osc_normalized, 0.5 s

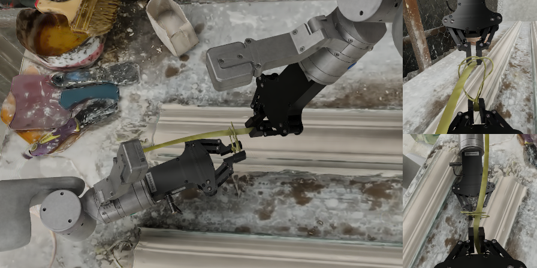R 407 -143 169, -28 58 -77, 90 43 0, 7. L 390 -106 104, 44 -89 -10, -90 -44 0, 9. Camera 150 -231 866, 32 22 -92, 9 -98 -20

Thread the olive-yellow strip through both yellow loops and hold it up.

[0.000, 0.000, 0.000, 0.000, 0.000, 0.000, 0.92, -0.018, 0.063, -0.005, 0.001, 0.014, -0.196, 0.85]
